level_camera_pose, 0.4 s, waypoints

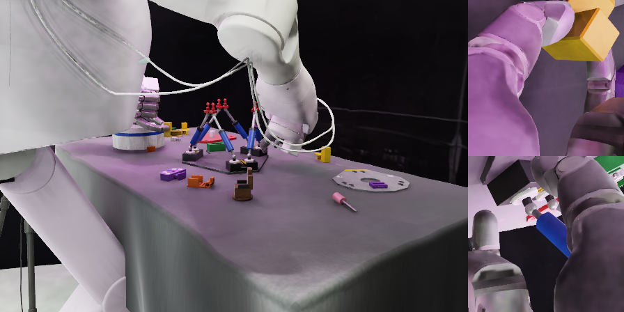R 102 225 1105, -34 81 48, -70 13 -71, 37, tips -53 -74 197, -49 -118 196, -27 -78 95, -8 -80 90, 11 -87 79. L -186 177 1150, 89 45 -9, -2 -15 -99, 17, tips -47 83 191, -47 110 192, -30 81 94, -8 84 90, 10 90 79. Camera 267, 0 22 98, 100 0 0
R525556526466581548430513429037t500500500i500500500m500500500r500500500l500500500 L453544538589545491498485401017t500500500i500500500m500500500r500500500l500500500

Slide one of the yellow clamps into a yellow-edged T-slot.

R525556526466581548430512429040i500501500 L455557537587548491491499400000
